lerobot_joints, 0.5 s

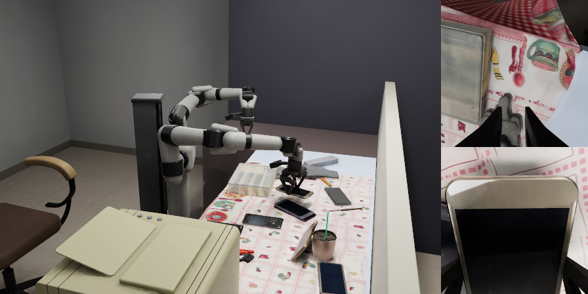R joints -98 38 -85 -57 11 -45 -82, 534 -213 61, -2 -2 -100, 59 81 -3, 74. L joints -94 72 -65 -102 29 -71 -97, 354 166 172, -1 -21 -98, 8 97 -21, 17. Torso joints 399. Base. Camera 264 -1808 829, -2 94 -34, 100 2 0
{"right_j1.pos": -97.5, "right_j2.pos": 37.8, "right_j3.pos": -85.0, "right_j4.pos": -57.0, "right_j5.pos": 11.1, "right_j6.pos": -45.0, "right_j7.pos": -82.4, "right_grip.pos": 83, "left_j1.pos": -94.5, "left_j2.pos": 72.3, "left_j3.pos": -64.9, "left_j4.pos": -101.9, "left_j5.pos": 29.3, "left_j6.pos": -71.3, "left_j7.pos": -97.3, "left_grip.pos": 19, "t1.pos": 399.4, "forward.pos": 0.0, "left.pos": 0.0, "turn_left.pos": 0.0}

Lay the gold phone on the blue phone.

{"right_j1.pos": -98.0, "right_j2.pos": 40.8, "right_j3.pos": -87.0, "right_j4.pos": -57.3, "right_j5.pos": 11.2, "right_j6.pos": -43.5, "right_j7.pos": -80.8, "right_grip.pos": 68, "left_j1.pos": -94.5, "left_j2.pos": 72.3, "left_j3.pos": -64.9, "left_j4.pos": -101.9, "left_j5.pos": 29.3, "left_j6.pos": -71.3, "left_j7.pos": -97.3, "left_grip.pos": 20, "t1.pos": 399.4, "forward.pos": 0.0, "left.pos": 0.0, "turn_left.pos": 0.0}
